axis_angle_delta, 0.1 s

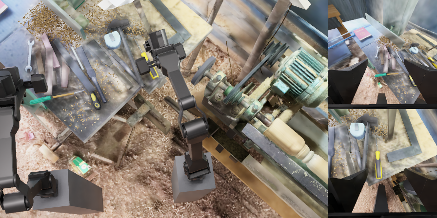R 435 -184 123, 42 12 -90, 28 -96 1, 86. L 357 287 282, 77 0 -64, 2 -100 2, 86. Camera -175 -137 1584, 27 -3 -96, -11 -99 0

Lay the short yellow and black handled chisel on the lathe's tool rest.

right position: 0.8 2.3 -4.3; rotation: -0.18 0.80 0.57 5.9; gripper: 8.6
left position: 0.0 0.0 0.0
